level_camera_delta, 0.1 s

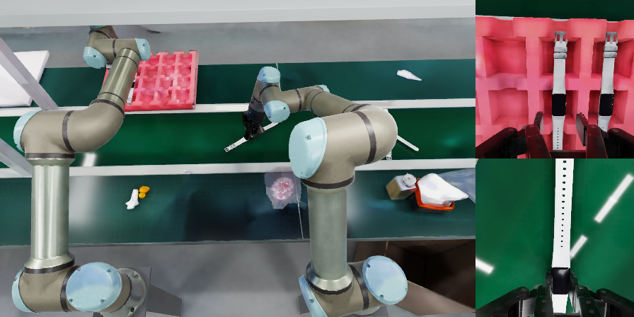R 38 1002 704, -20 97 -13, 54 0 -84, 23. L -510 930 989, -1 99 14, -100 -1 -4, 45. Camera 1026, -1 86 51, 100 1 0

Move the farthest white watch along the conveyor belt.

R500500500499500501515 L500500500500500500499
